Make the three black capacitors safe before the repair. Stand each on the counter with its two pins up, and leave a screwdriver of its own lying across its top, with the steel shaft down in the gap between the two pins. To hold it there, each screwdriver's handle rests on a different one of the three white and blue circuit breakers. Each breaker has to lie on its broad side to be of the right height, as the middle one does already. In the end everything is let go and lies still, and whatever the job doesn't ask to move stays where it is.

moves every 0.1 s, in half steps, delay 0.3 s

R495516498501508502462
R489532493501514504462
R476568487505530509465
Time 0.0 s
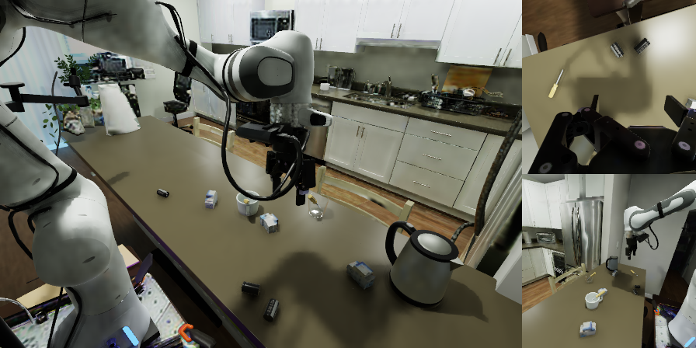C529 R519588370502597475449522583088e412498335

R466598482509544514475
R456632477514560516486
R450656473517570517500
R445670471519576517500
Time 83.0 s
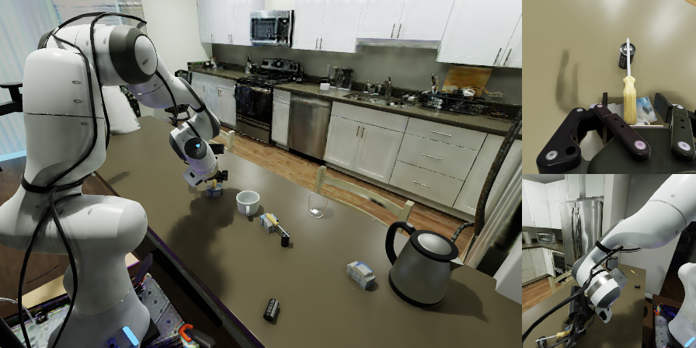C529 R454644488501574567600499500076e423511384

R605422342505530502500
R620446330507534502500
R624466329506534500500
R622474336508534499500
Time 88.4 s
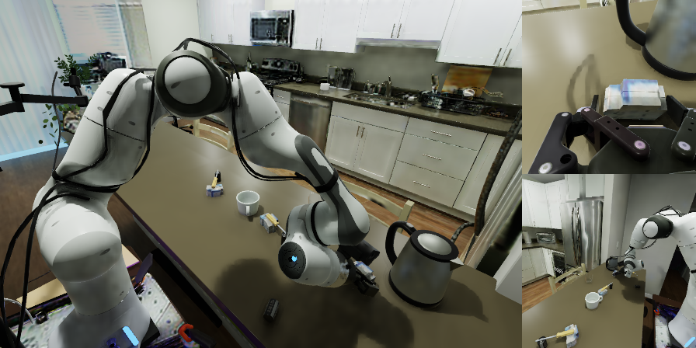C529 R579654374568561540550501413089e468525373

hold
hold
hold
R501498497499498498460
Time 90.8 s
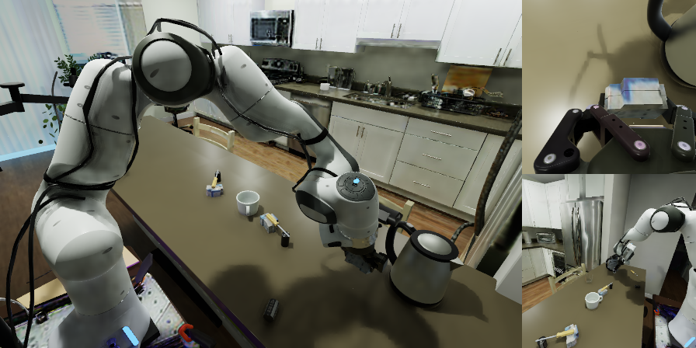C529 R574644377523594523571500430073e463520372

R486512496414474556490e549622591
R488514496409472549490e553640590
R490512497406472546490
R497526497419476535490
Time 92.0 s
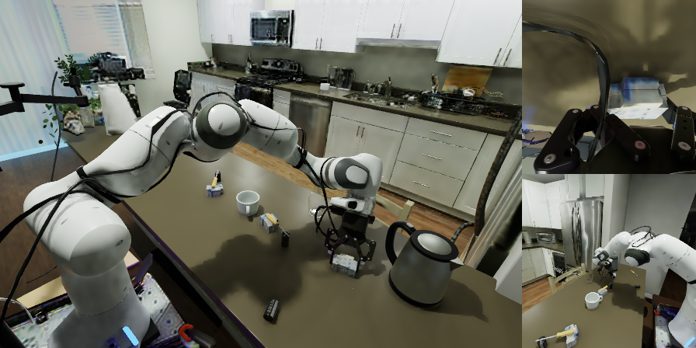C529 R567656379475581447591502459073e474556393

R494500500491504499490
R494500502491504499490
R494500500491504499490
R494500502491504499490
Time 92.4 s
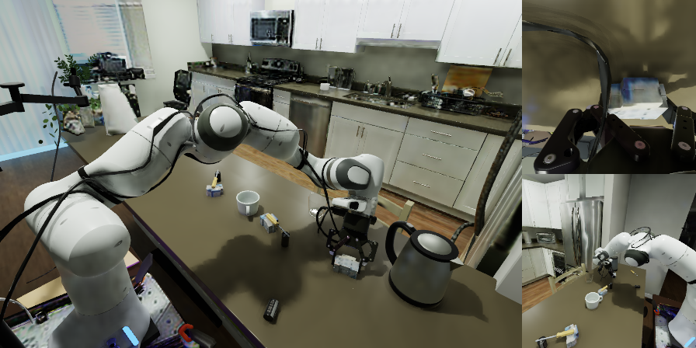C529 R567656378475581447591501459073e475557393

R494500500491504499490
R494500500492504501490
R494500500494502500490
R494500500
R494500500
R494500500
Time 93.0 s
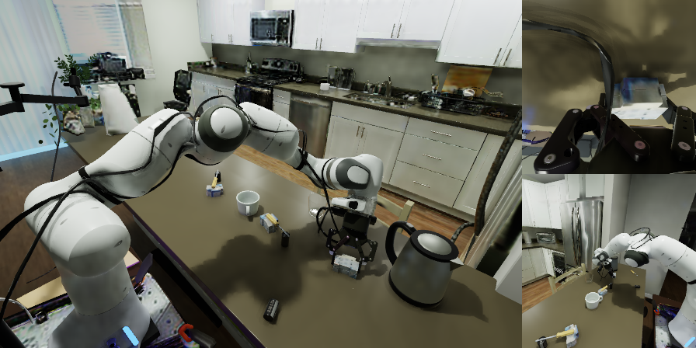C529 R567656379475579445591500458073e475557393

R494500500
R496500499
R496500499
hold
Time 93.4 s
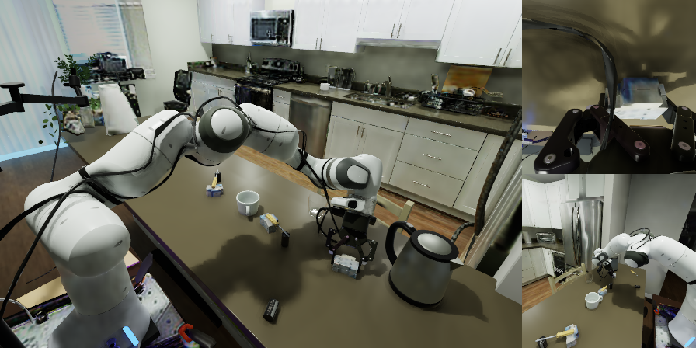C529 R567656379474579444591499458073e475558393

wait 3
R497500499501500502516
R497500499501500502516
R497500499503500501516
R502498499502500499510
R508478510
R513460519
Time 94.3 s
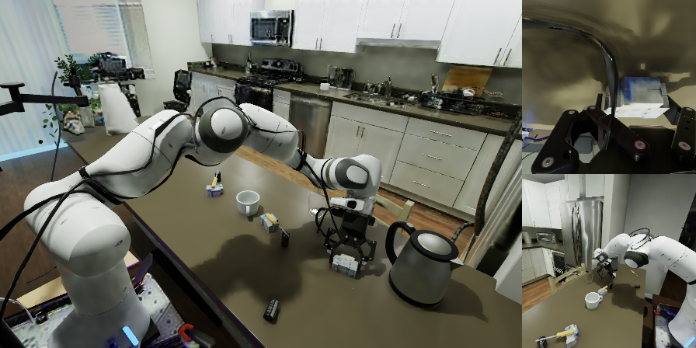C529 R566656378474578443590500457084e475558394

R509422526
R503390533
R463394504501500502500
R427412473499498503500
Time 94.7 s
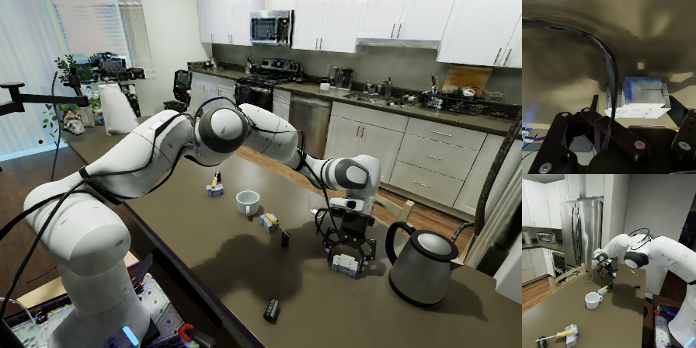C529 R566654379474578443591499458089e474557394

R386440434498496505500
R354464410496494506500
R334478397498492505500
R322484391499492504500
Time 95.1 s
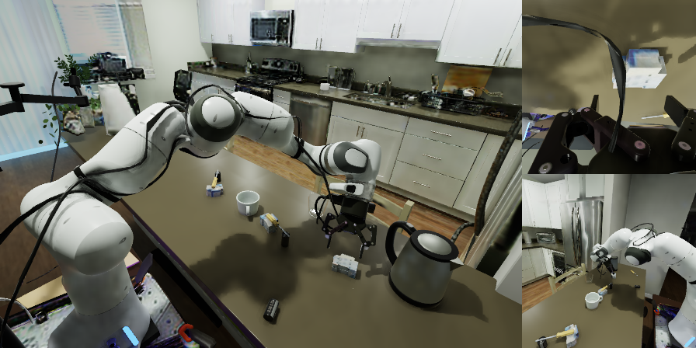C529 R561642378473576441590498457089e468549395

R315484391502492506500
R314486394503492503500e389344414
R321490402505492502500e400350391
R329494412508494499500
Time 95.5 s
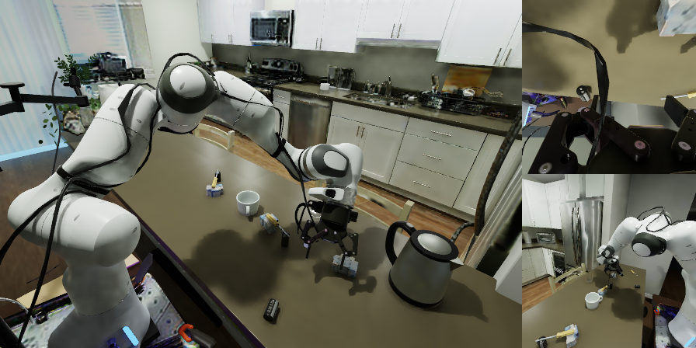C529 R543639364472571436591498458089e455536397

R370516444512494498500
R412536472514496497500
R456536496513496495500
R489520504509498495500
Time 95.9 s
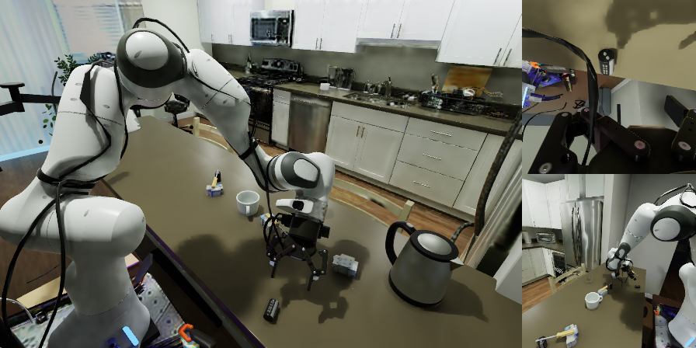C529 R516637345471566431592499461089e442520390

R508506510506498494500
R515500514506498494500
R518498515506498492500
R517498513506498492500
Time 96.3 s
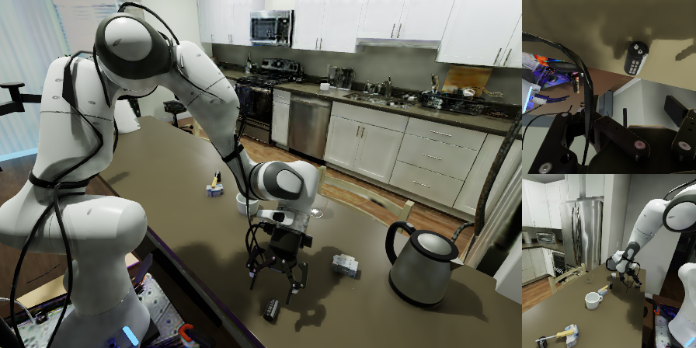C529 R508641343470568433592502461089e439515385

R513498512506498494500
R508498510505498496500
R502498506
hold
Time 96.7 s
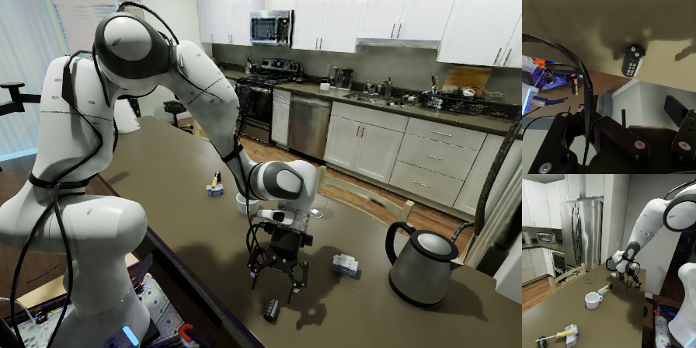C529 R509641344472569433592500462089e439514384

R499502496
R498504494
R500502494
R501502496
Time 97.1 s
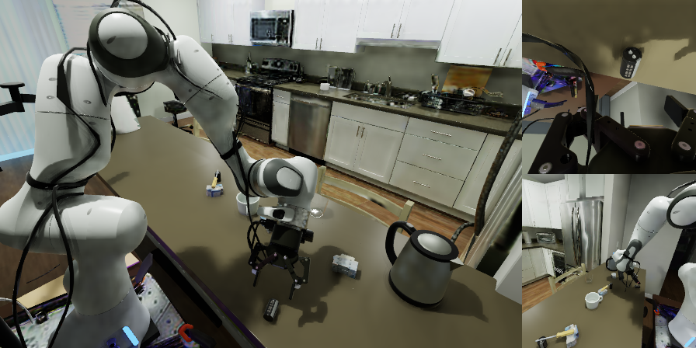C529 R510641345474571435593499462089e438513382

hold
hold
hold
R504506499498500501462
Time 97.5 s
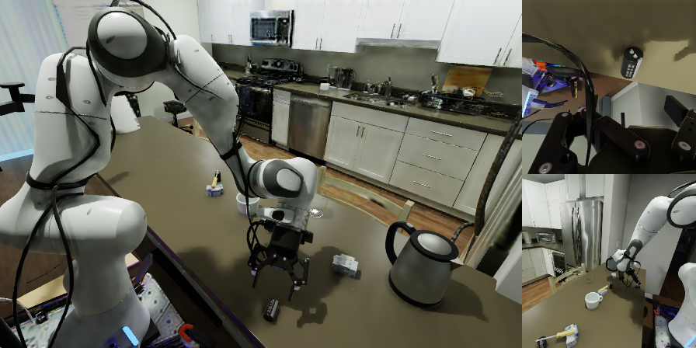C529 R510641345474571435593500462089e439513381

R506512498498500501462
R506524498498500501465
R506536498498498501475
R505548496498500501486
R503558497
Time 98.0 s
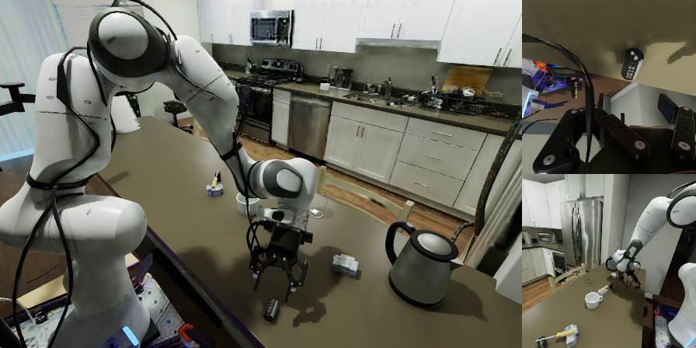C529 R510642345474572435593500463065e440513382

R502558495
R502556495
R504544494
R505534496
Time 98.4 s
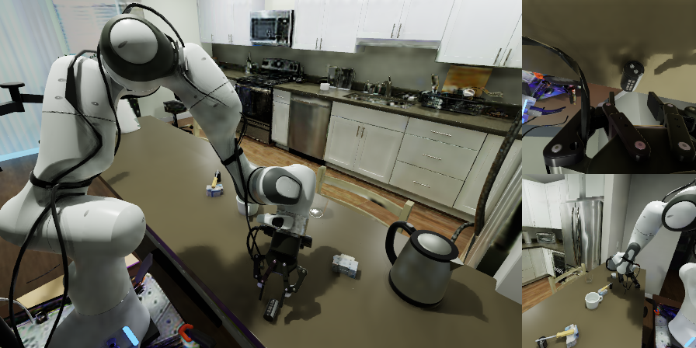C529 R510649345474572435593500463050e442516385

R506522498
R508512499
R509508501
R509506501
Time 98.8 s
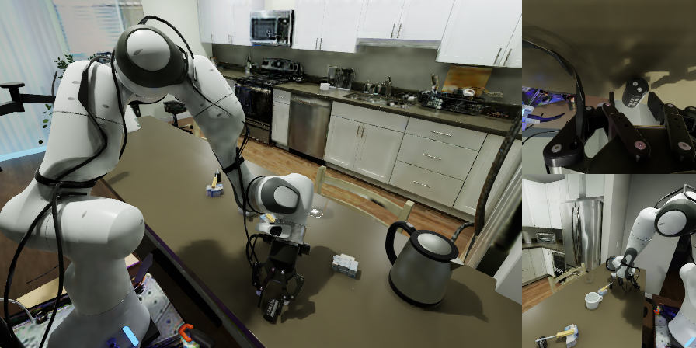C529 R510654345475571435593499463050e444519388

R507506502
R506506500
R506504500
R506502498
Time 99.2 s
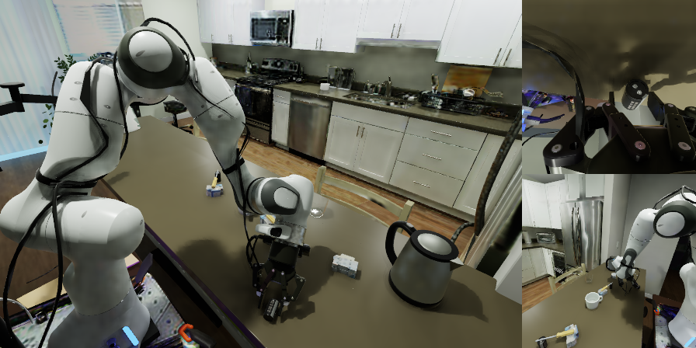C529 R510654345475571435593499463050e444520389

hold
hold
hold
R496496501
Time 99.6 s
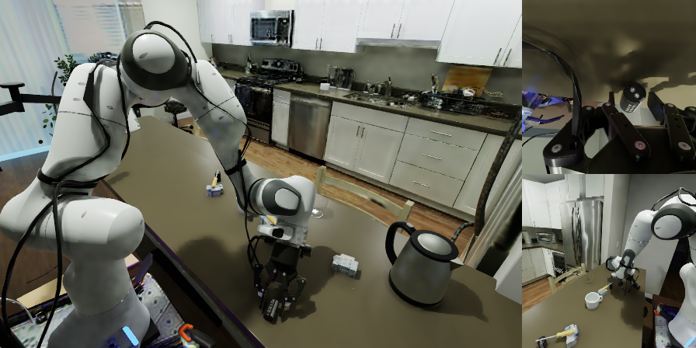C529 R511655345474571435593500463050e445521390

R496496501
R494496502
R494496502
R496496501
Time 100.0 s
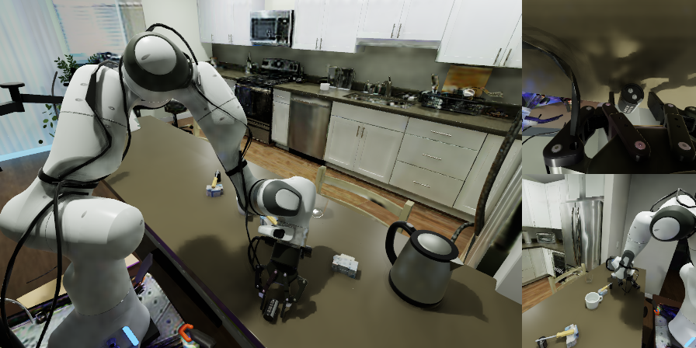C529 R511655344474571434593500463050e445522391

R496496501
R497498503
hold
R497498503500500500460
R497498503500500500460
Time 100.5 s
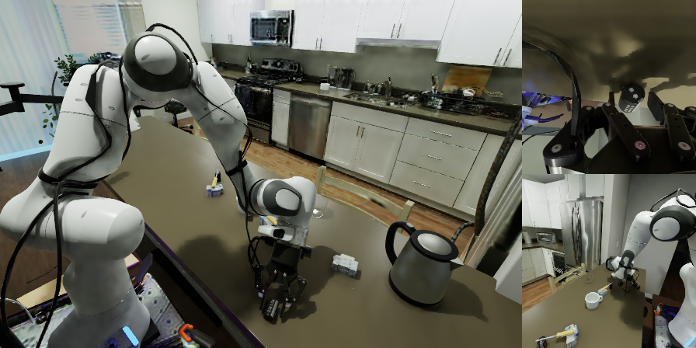C529 R511655344474571434593500463050e445522391

R497496503500500500460
R497498503502500499463
R499498503502500499472
R499498503500500500472
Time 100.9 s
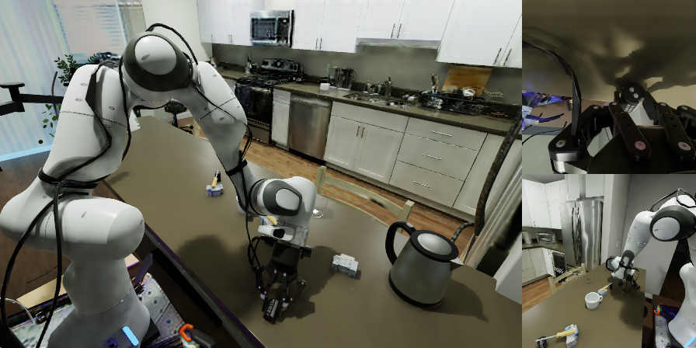C529 R511655344473570434593500463029e445522391

R498482501499500498472
R497466499
R509440501509494495490
R520418502516488492490
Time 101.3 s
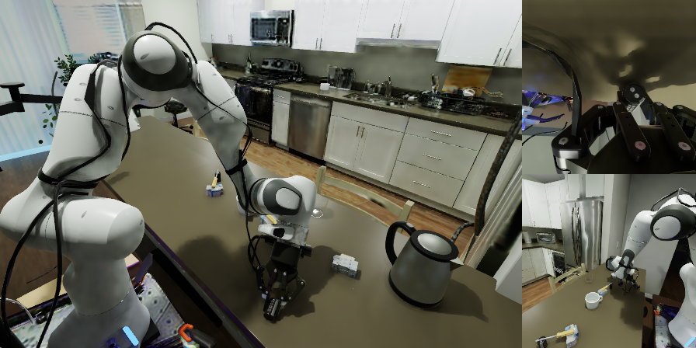C529 R511655345473571435593500462029e444521390

R541430509542474487490
R555452517566462483490
R564482526586454485490
R564500532597450487490
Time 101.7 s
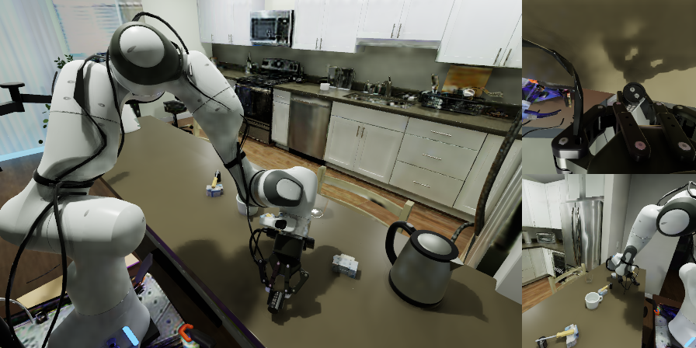C529 R514647346478573435594498466029e441517385

R561506536595452492490
R564504537588454492490
R564498530575460495490
R555500523550468493490
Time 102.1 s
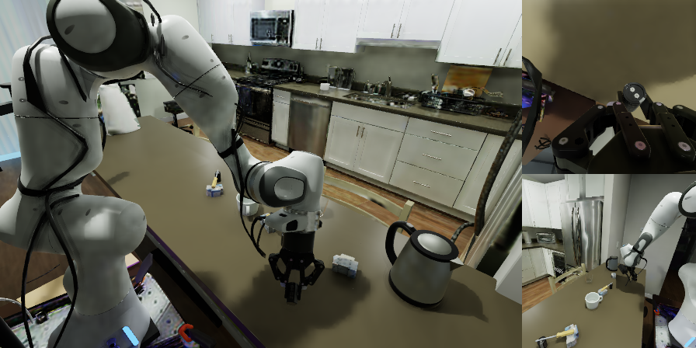C529 R525643348495595469599502489029e440505363

R561502517544468493490
R572504517550464497490
R583508513559458505490
R596512507564454513490
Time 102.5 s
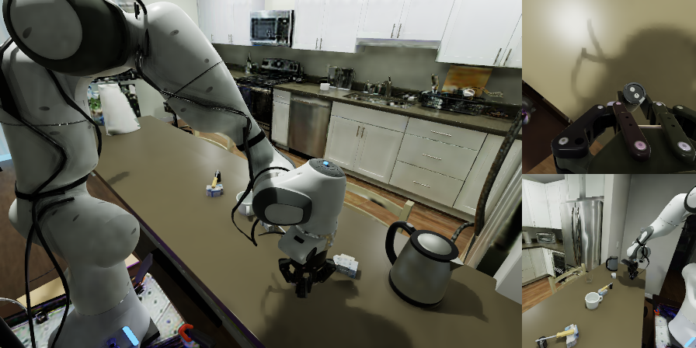C529 R531642353497600502600503505029e442503352

R607520503565452517490
R605536503561452523490
R599554505556454527490
R575584503543460527490
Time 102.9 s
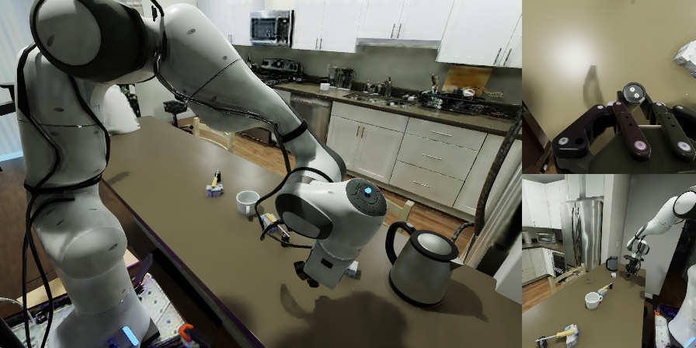C529 R540638358492593536597499524029e451507353

R555606500532468525490
R535614496517478519490
R520608495507488514490
R513590493501494510490
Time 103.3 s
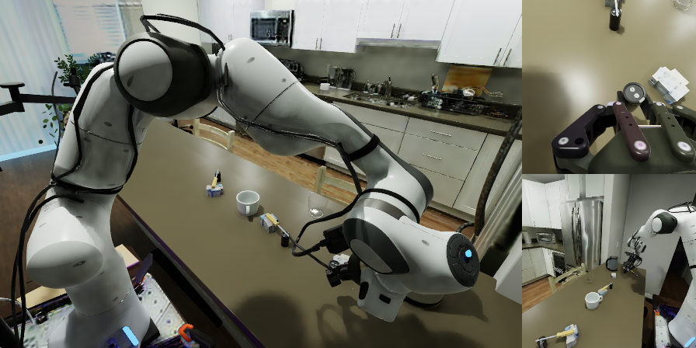C529 R551636360474576559590496544029e471521354

R506574494498498507490
R504562492498500505490
R500558489
R498554488498502505490
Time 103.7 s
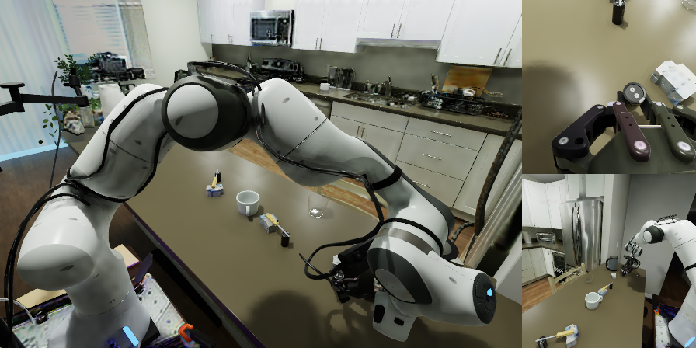C529 R555645361466571562586498550029e482533353

R498552488498502505490
R498550488498502505490
R498550488498502505490
R496548489498502505490
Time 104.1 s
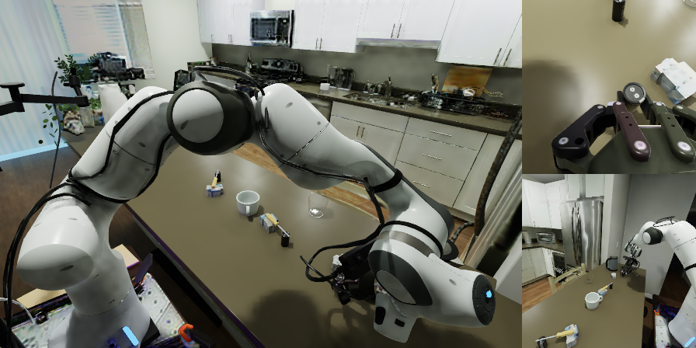C529 R555647361466571561586497551029e484534353

R496550489498502505490
R497546491498502505490
R499536492
R504520494
R506504498
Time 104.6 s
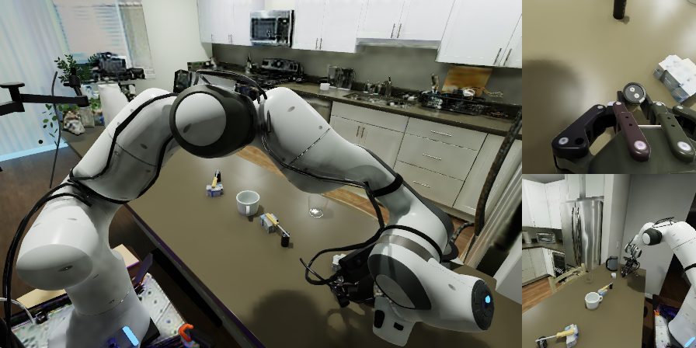C529 R554651360465570562586499551029e485536353

R506496500
hold
hold
R496498501
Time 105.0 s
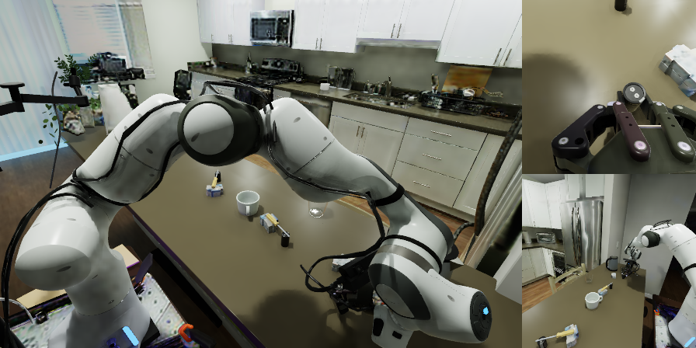C529 R555653360464570561586500551029e486539353

R496496501
R496496501
R496496501
R496496501
R496496501
R496496501498502501522
R496496501498502501522
R496496501498502501522
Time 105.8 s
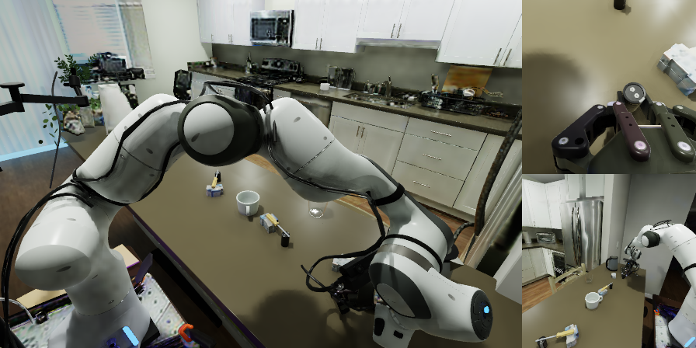C529 R555654360464571561586500551029e486539353

R494496500499500503513
R497484492
R503472484
R513442466498498501500
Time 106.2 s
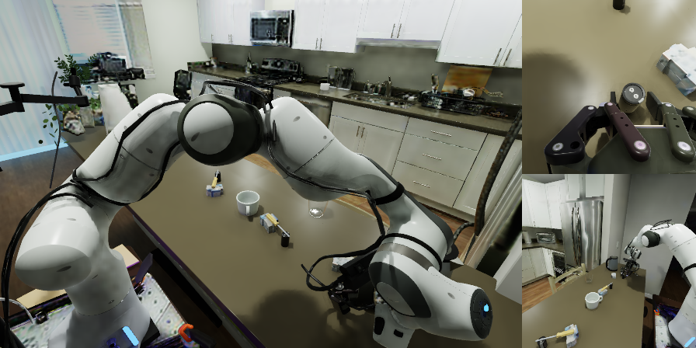C529 R555653360465571561586500550051e486538353

R522416448497494499500
R538416416486472490500
R553424392475452483500
R562452382465434474500
